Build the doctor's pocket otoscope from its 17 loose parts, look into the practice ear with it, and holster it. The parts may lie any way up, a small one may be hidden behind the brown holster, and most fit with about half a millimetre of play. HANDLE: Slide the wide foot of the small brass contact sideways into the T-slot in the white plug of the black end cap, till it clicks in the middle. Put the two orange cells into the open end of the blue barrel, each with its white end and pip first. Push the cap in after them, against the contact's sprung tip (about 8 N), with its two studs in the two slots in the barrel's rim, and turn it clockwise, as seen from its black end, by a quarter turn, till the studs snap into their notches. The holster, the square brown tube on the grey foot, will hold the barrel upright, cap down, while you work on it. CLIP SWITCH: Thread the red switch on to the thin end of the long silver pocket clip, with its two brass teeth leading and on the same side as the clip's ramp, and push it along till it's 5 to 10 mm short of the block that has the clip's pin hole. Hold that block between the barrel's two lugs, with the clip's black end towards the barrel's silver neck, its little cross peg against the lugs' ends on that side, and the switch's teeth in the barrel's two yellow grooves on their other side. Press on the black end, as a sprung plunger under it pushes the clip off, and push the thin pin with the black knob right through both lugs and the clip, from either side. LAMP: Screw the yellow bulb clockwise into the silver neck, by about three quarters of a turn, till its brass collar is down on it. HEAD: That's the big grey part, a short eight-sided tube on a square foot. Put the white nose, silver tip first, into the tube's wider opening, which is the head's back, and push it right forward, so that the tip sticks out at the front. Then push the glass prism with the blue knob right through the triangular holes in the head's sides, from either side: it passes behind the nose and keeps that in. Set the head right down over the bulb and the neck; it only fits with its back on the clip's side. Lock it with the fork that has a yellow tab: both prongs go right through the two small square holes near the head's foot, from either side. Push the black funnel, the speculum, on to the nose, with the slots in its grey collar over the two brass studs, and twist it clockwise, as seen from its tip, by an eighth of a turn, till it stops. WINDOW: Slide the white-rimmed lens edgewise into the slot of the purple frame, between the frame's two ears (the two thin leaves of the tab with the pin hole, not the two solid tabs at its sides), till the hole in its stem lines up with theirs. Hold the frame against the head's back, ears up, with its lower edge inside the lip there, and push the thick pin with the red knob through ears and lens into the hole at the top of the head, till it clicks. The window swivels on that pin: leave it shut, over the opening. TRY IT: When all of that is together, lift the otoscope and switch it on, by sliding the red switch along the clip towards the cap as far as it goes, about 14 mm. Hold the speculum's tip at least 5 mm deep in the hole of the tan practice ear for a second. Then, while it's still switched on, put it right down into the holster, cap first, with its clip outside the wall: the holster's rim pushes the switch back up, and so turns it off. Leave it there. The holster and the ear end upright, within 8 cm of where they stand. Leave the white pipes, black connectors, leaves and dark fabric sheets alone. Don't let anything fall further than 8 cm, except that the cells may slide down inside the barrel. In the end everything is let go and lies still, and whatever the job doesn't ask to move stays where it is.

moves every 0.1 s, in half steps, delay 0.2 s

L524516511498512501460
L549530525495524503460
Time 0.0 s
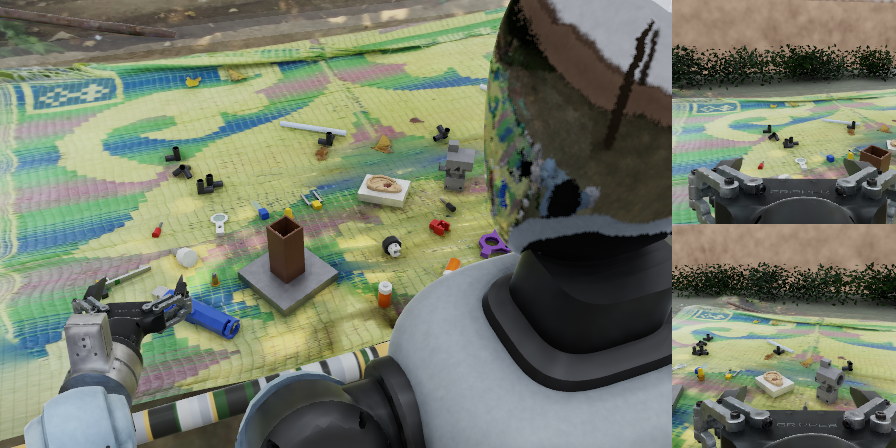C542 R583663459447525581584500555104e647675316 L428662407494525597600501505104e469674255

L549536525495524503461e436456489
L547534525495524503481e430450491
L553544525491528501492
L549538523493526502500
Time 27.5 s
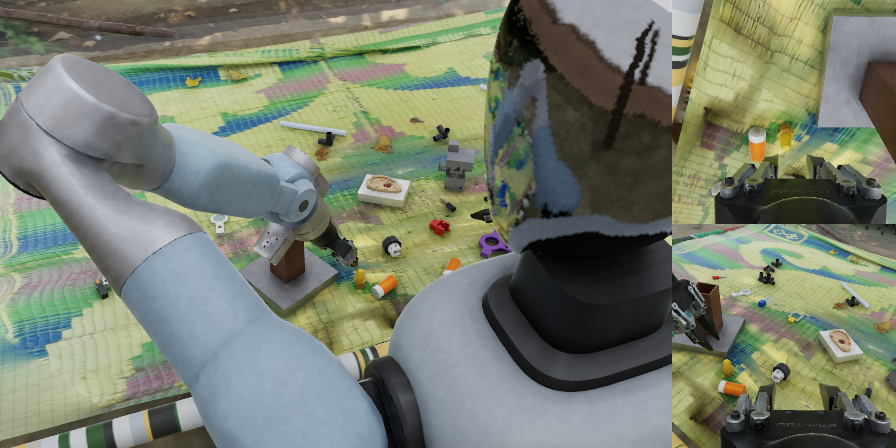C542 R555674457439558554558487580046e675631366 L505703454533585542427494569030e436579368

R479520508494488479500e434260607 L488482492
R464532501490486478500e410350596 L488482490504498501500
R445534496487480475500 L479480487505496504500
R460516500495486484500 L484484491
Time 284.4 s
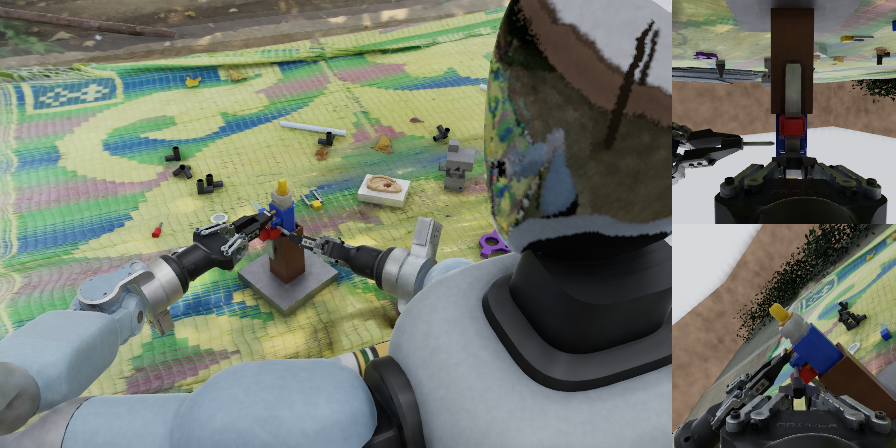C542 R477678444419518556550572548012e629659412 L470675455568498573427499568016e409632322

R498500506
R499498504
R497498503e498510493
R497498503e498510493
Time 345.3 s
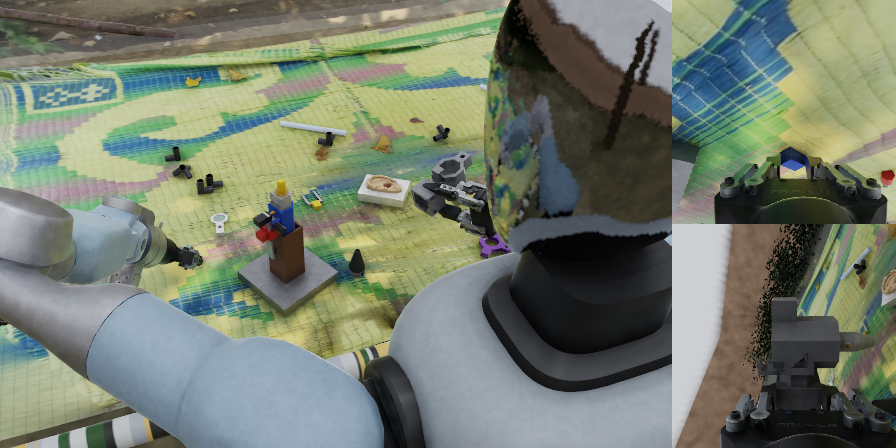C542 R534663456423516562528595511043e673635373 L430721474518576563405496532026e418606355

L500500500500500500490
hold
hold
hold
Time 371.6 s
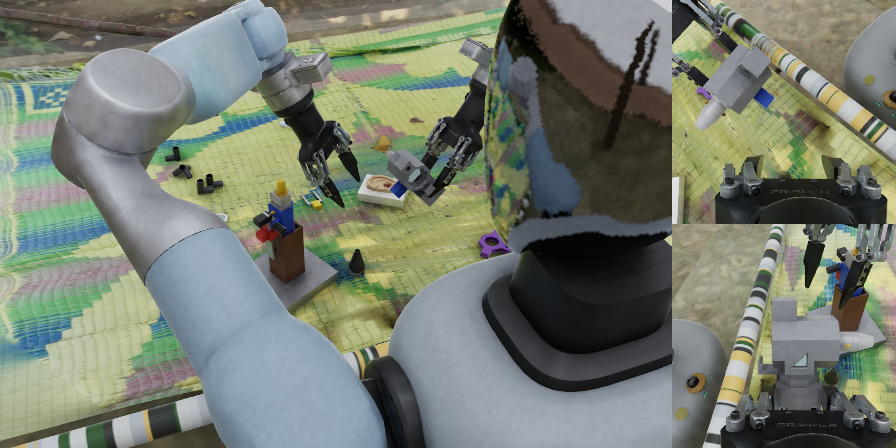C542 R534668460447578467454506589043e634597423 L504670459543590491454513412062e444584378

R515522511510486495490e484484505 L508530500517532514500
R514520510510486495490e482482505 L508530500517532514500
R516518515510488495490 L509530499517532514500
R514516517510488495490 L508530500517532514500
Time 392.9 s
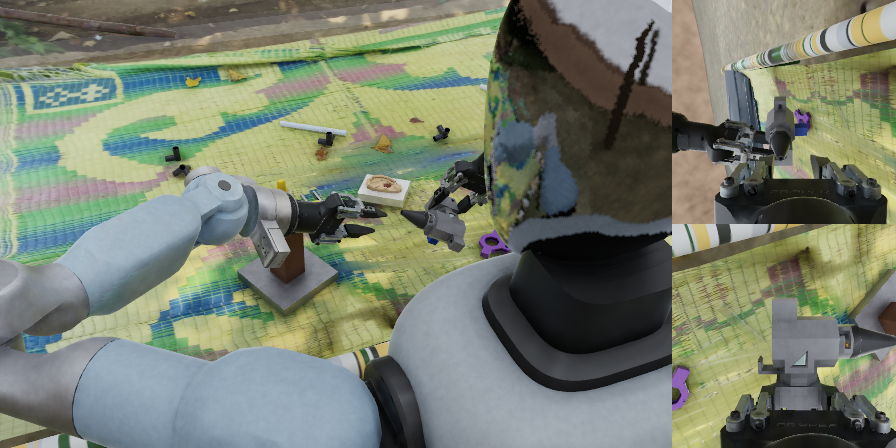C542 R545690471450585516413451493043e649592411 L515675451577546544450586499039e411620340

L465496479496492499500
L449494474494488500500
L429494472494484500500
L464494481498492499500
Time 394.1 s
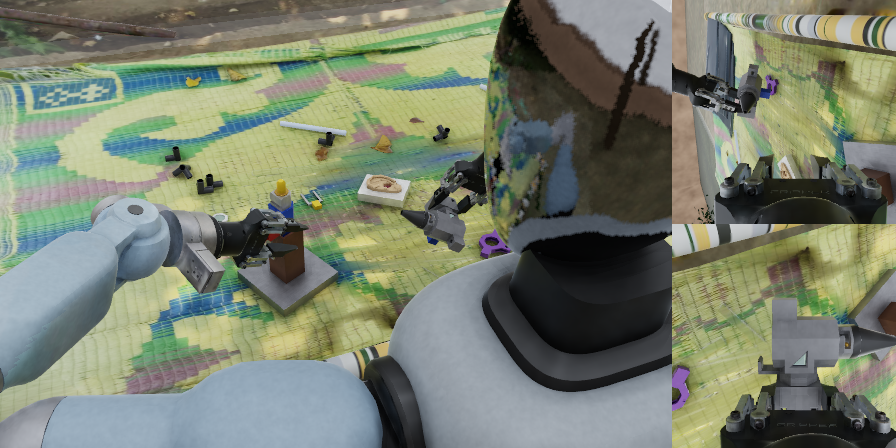C542 R545690471450585516413451493043e649592411 L482672439562552558453584475039e406614310

L459502498494488498500
L444504498490484497500
L429504499492480500500
L449502501494486500500
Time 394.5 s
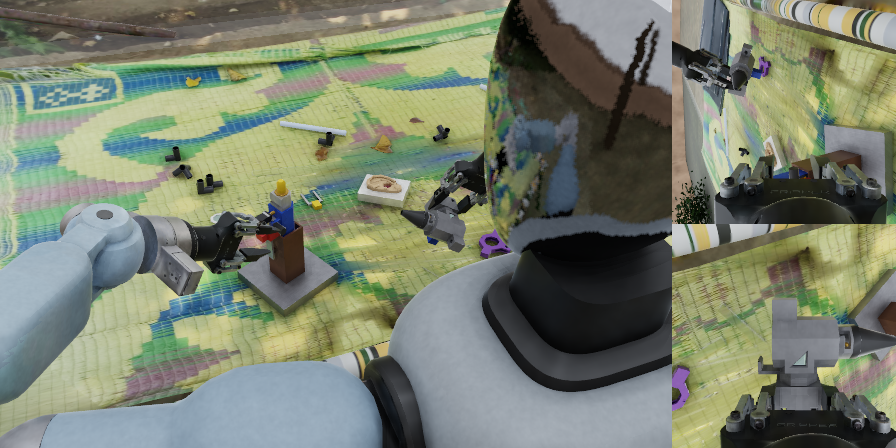C542 R545690471450585516413451493043e649592411 L472672438557555562457584466039e407614303

L464504508494490498500
L465506512496488499500
L465506512496488499500
L472506508496492499500
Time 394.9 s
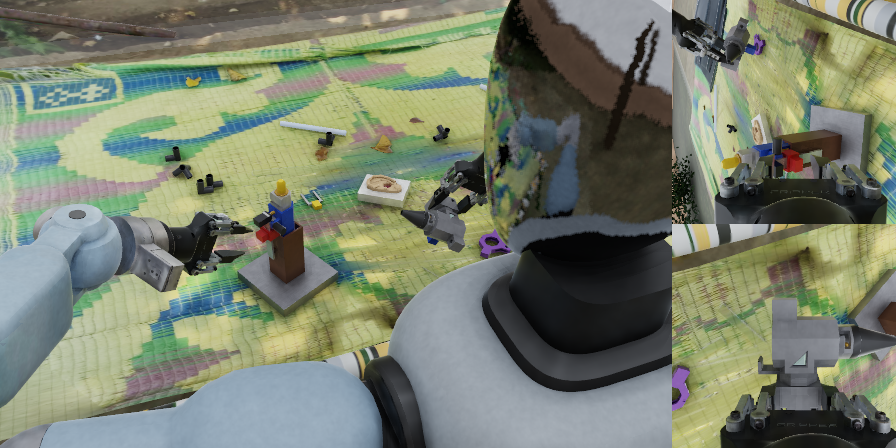C542 R545690471450585516413451493043e649592411 L461673439551557565462582458039e407614299

L476504509496494499500
L481504507496494499500
L483504507e499510502
L484504505498496499500
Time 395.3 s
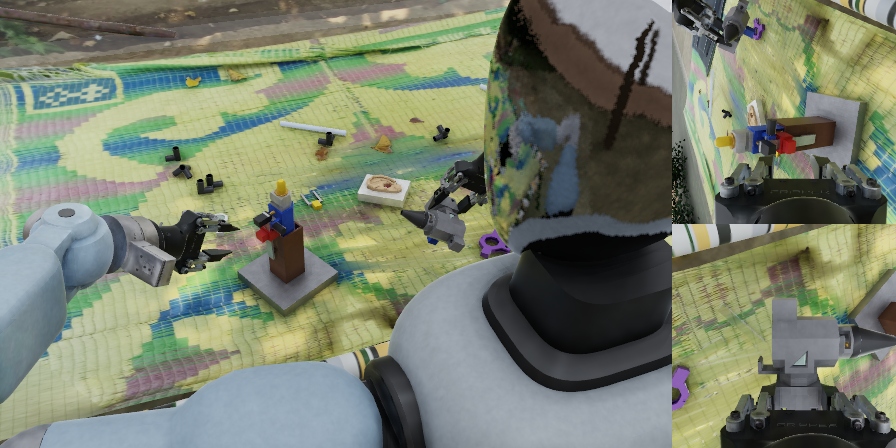C542 R545690471450585516413451493043e649592411 L456674440547558566465581453039e407614299

L484506505498494499500
L486504506498494499500
L493502504
L496502501
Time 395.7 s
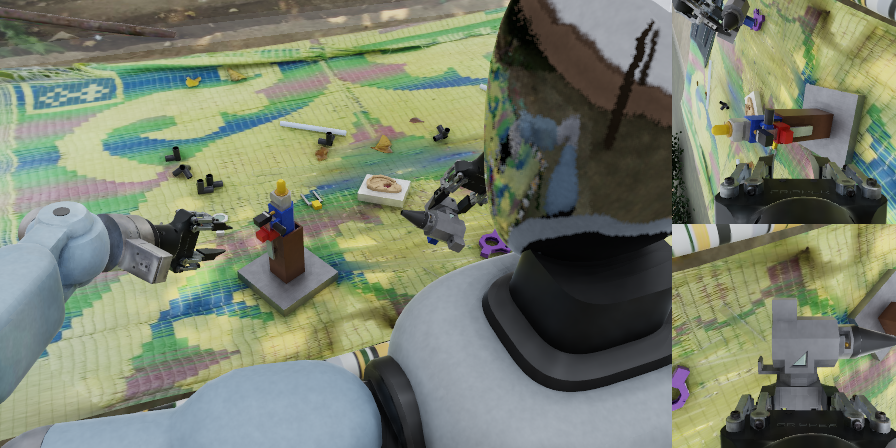C542 R545690471450585516413451493043e649592411 L453674441545559567467581451039e407615299

hold
hold
R482480497491512510490
R464458495484522518490
R454446499485524523490
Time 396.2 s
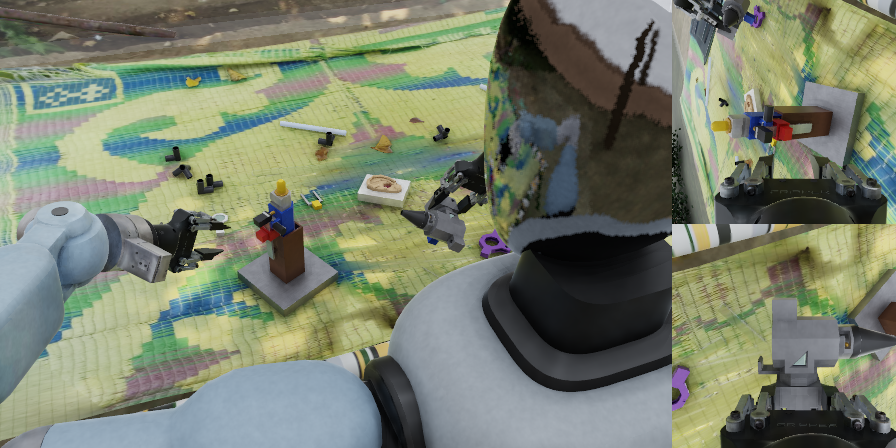C542 R544689471450585516414450496043e650592411 L453675442545559567468581450039e407615299

R454446499484524524490
R458454495482524524490
R456456493482524524490
R454458492482524524490e509520497
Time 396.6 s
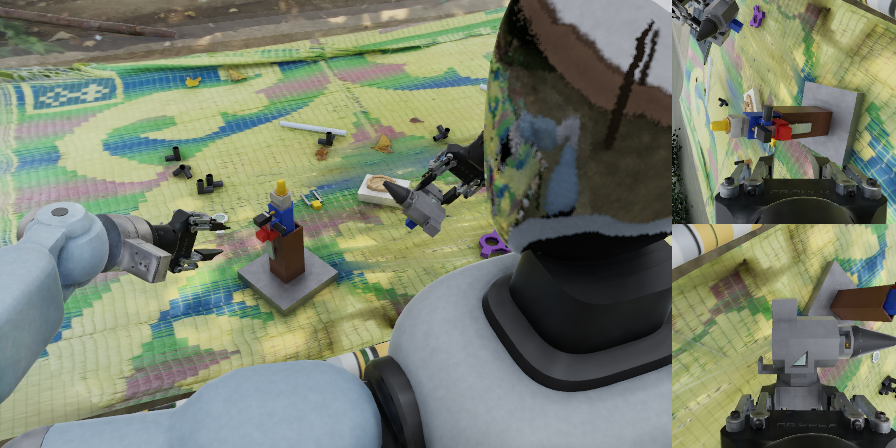C542 R536680470439578515424438518043e650593410 L453675442545559567468581450039e407615299

R454460492482522524490e509524499
R455464490482522526490
R454464492484524526490
R455466490482524524490
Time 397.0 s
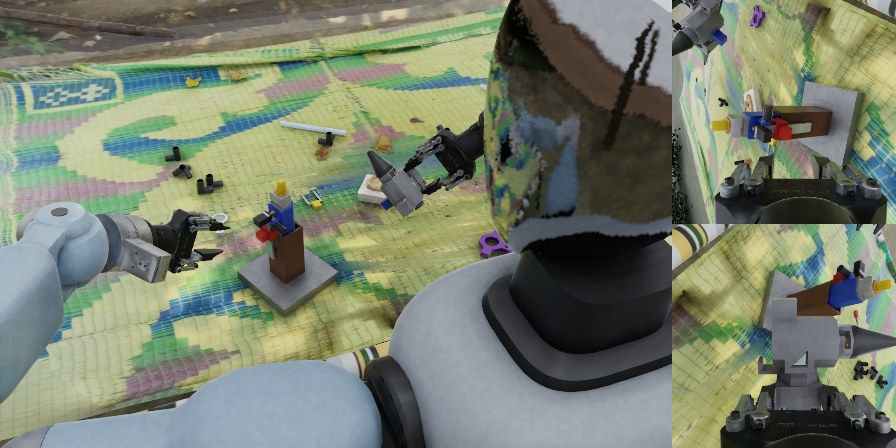C542 R526672469430569517441430540043e651596410 L453675442545559567468581450039e407615299

R454466488482522524490
R453466490482522524490
R454470488482524524490
R453470490482524524490
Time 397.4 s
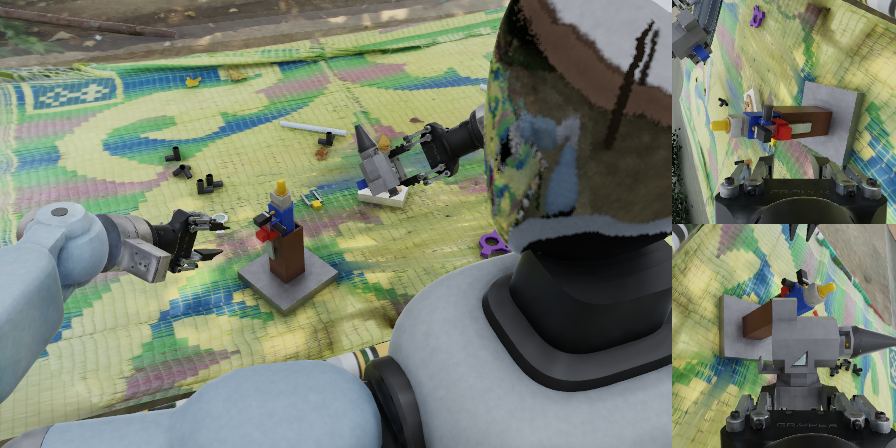C542 R517665468422558523463428558043e652598410 L453675442545559567468581450039e407615299

R454472486482522524490
R454472488484522524490e495528511
R454474486482522524490e491532514
R452476485482522524490
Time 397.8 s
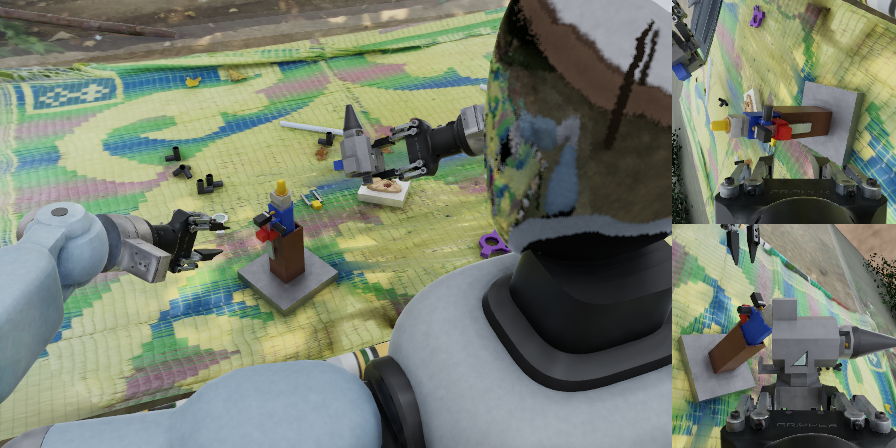C542 R508660467418548531488432573043e650600412 L453675442545559567468581450039e407615299

R452476487484522524490
R454478486482522524490
R454480486482522524490
R454480488482522524490
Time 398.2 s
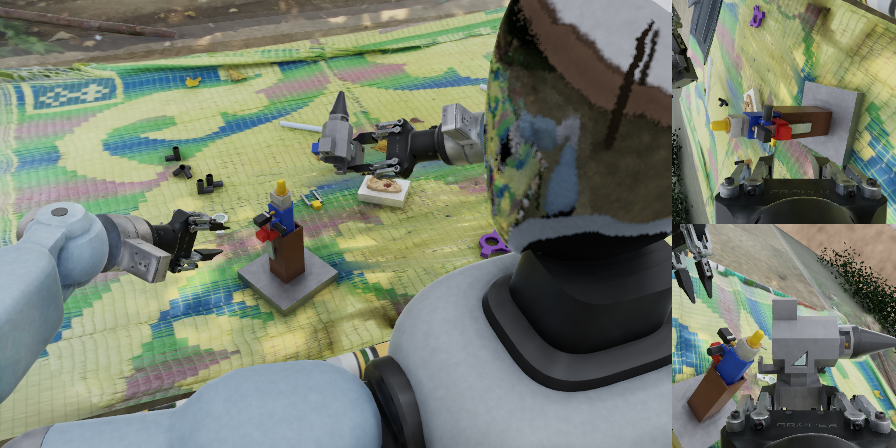C542 R498655466417538540513443581043e647606415 L453675442545559567468581450039e407615299

R454482486482522524490
R454482488482524524490e458544529
R454484486482522524490e451550529
R456488486482520524490
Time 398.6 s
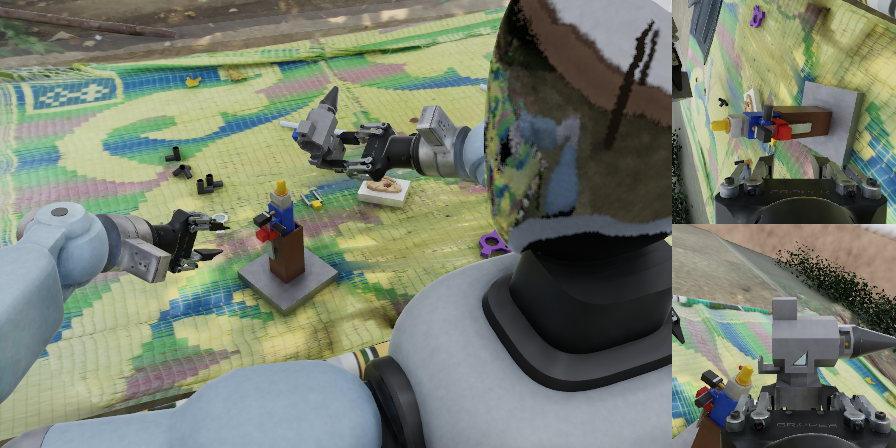C542 R489651465420530551537458583043e640611421 L453675442545559567468581450039e407615299

R459488491484522524490
R459488490485522523490
R460492488485520521490
R462496493485518521490
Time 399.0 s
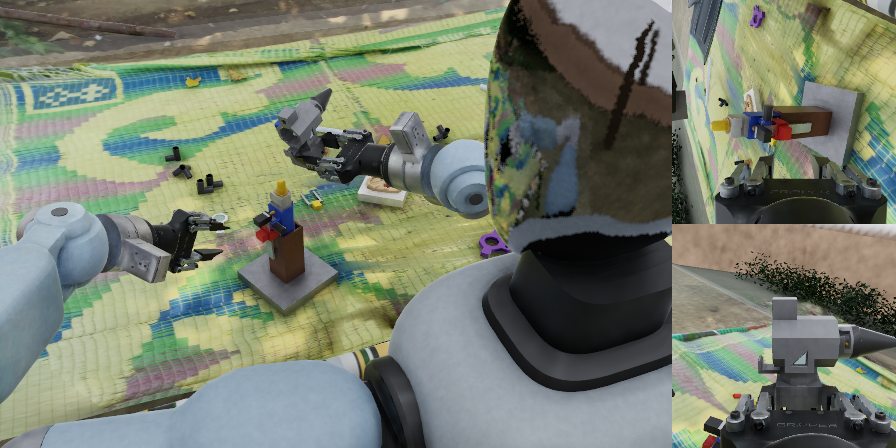C542 R482649464424525560554474580043e631619426 L453675442545559567468581450039e407615299

R466504496486518519490
R479504500492512512490e463540505
R488508498496506507490e479532500
R495512503496506505490
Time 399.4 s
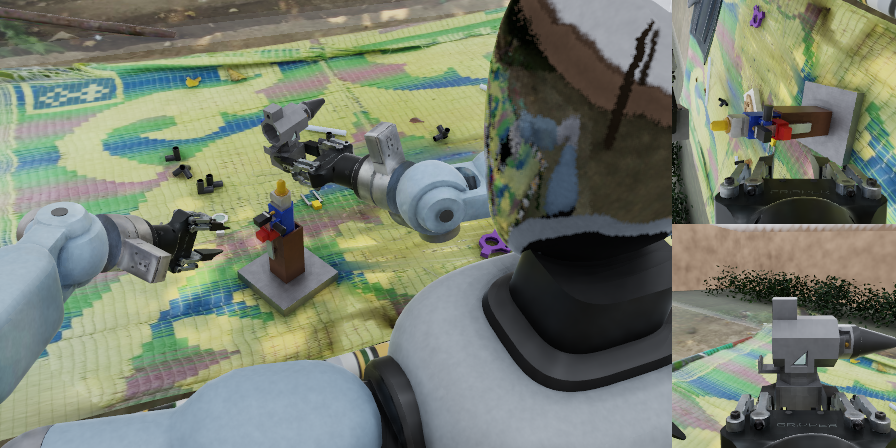C542 R474649462430522568568491573043e618627430 L453675442545559567468581450039e407615299

R492510498496504505490
R494508500498504506490
R495508503498504506490
R494512500497504503490
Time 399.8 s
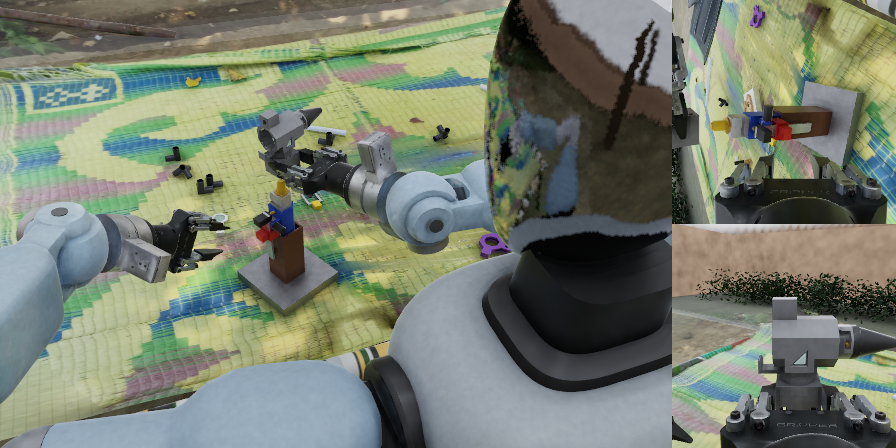C542 R472651462432521570571496570043e614632430 L453675442545559567468581450039e407615299

R494512500497504503490
R496506499
hold
R502496501
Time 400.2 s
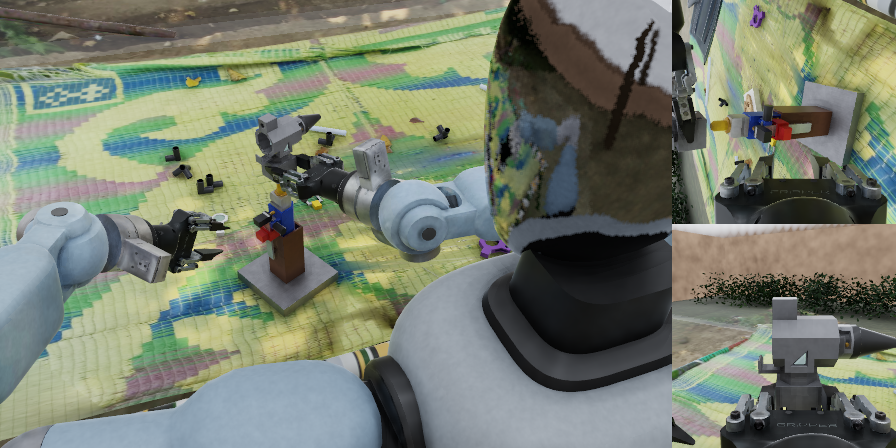C542 R470654462433521571573499569043e611635430 L453675442545559567468581450039e407615299

R502496501
R499496502
R499496502
R500496500
R500496500
R500496500
R500496500
R500496500
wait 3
R502502494505498504490
R502504488509496505490
R502524488
R500526494
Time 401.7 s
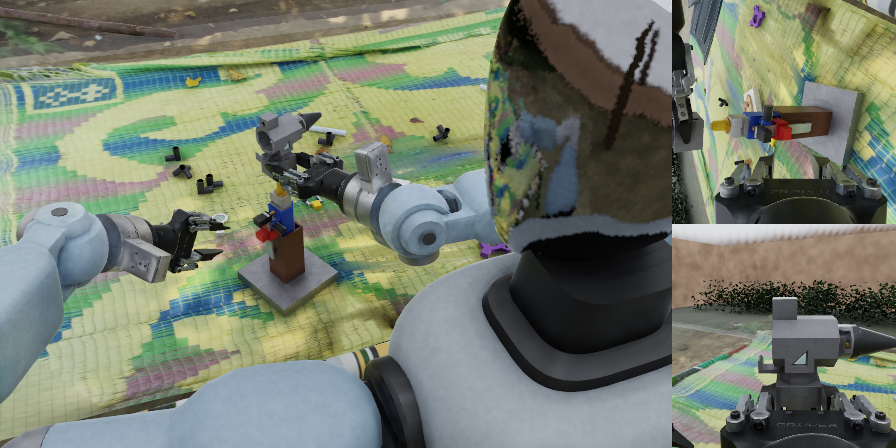C542 R471653462432517572573499569043e612635430 L453675442545559567468581450039e407615299

R500522500
R499520502
R500516500
R498518499
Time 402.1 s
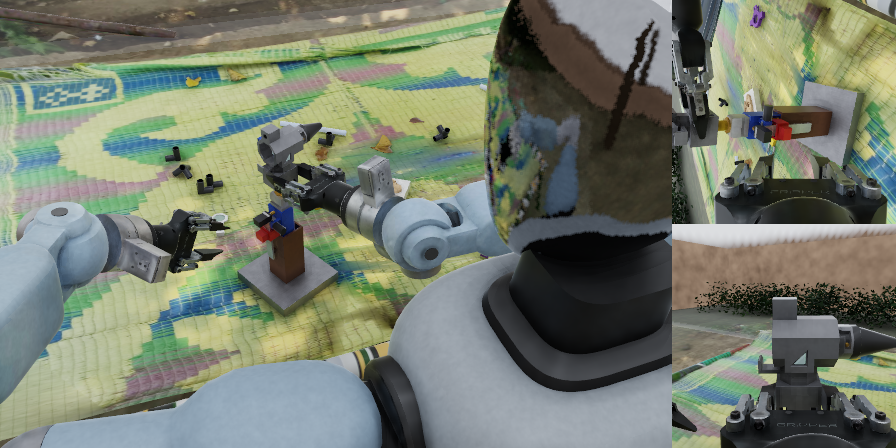C542 R471657460432516571572498569043e612637429 L453675442545559567468581450039e407615299

R498518499
R500518500
R500510500
R500506500
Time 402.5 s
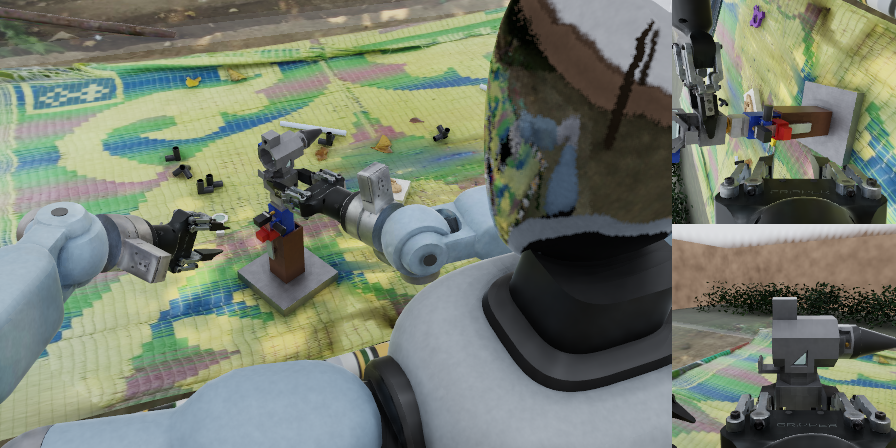C542 R471660460432516571572498569043e612638429 L453675442545559567468581450039e407615299

hold
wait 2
R498502499499498498490
R498502499
R501500502
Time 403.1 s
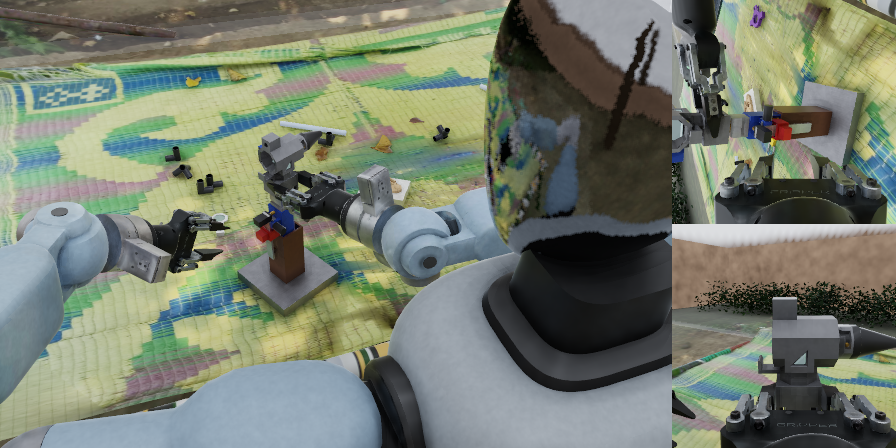C542 R471661460431517571572498570043e612639429 L453675442545559567468581450039e407615299

hold
R501500502
R500502500
R500504500
R500506500
R500506500
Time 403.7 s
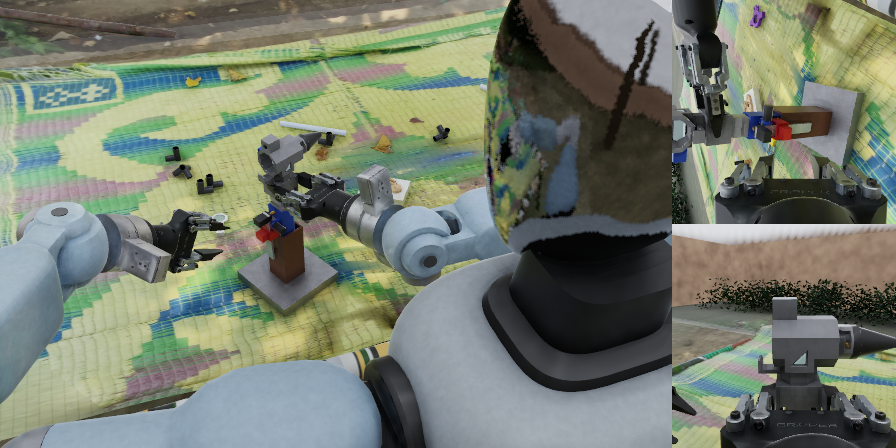C542 R471661460431517570571498570043e612639429 L453675442545559567468581450039e407615299

R500506500
R498506499
R498510499
R500514500
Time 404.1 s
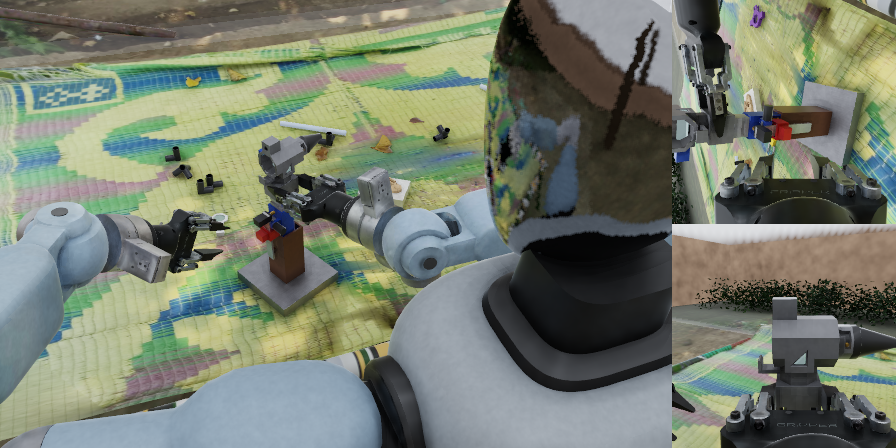C542 R471663460431517571571498570043e613639429 L453675442545559567468581450039e407615299

R500512500
R500514500
R498514499
R498514499
